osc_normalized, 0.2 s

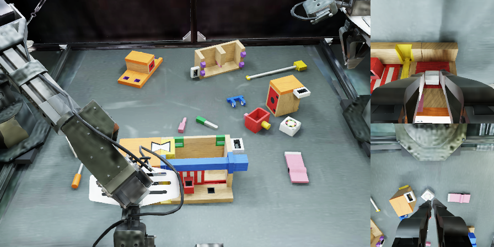R -3 -312 210, 0 1 -100, -100 1 0, 0. L -187 109 54, 50 1 -87, -3 100 0, 18. Camera -562 8 586, 72 3 -70, 1 -100 -3

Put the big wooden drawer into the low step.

[0.000, 0.000, 0.000, 0.000, 0.000, 0.000, 1.00, 0.008, -0.003, 0.001, 0.000, -0.004, 0.003, -0.07]
